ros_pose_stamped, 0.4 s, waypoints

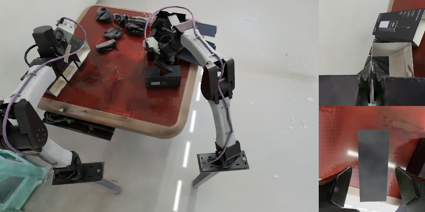R 447 -76 147, 5 62 -78, 100 -3 5, 87. L 488 384 277, 90 30 -31, 1 -73 -69, 2. Camera -166 -35 861, 48 -2 -88, -8 -100 -2
right_pose: {position: {x: 0.4465, y: -0.0760, z: 0.1466}, orientation: {x: -0.670, y: -0.664, z: -0.252, w: 0.214}}
right_gripper: {position: 0.0870}
left_pose: {position: {x: 0.4884, y: 0.3843, z: 0.2772}, orientation: {x: -0.785, y: 0.193, z: -0.497, w: 0.316}}
left_gripper: {position: 0.0018}

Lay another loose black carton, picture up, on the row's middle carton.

right_pose: {position: {x: 0.4465, y: -0.0760, z: 0.1466}, orientation: {x: -0.672, y: -0.661, z: -0.255, w: 0.215}}
left_pose: {position: {x: 0.4984, y: 0.3967, z: 0.2886}, orientation: {x: -0.674, y: 0.331, z: -0.509, w: 0.422}}
left_gripper: {position: 0.0000}
